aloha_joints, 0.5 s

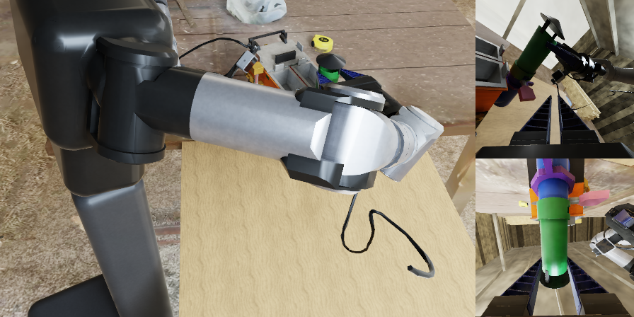R joints -79 -62 99 -70 -24 -60 144, 457 -67 283, 15 96 -23, -99 16 1, 48. L joints -53 45 -96 -119 -62 58 -65, 349 -78 223, 71 -70 -2, -49 -52 69, 15. Camera -108 -718 895, 32 61 -73, 89 -46 0
[-0.933, 0.777, -1.683, -2.084, -1.081, 1.007, -1.139, 0.14, -1.375, -1.089, 1.732, -1.222, -0.420, -1.039, 2.510, 0.46]

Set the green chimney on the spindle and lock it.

[-0.933, 0.777, -1.683, -2.084, -1.081, 1.007, -1.139, 0.14, -1.397, -1.115, 1.733, -1.255, -0.417, -1.028, 2.525, 0.03]
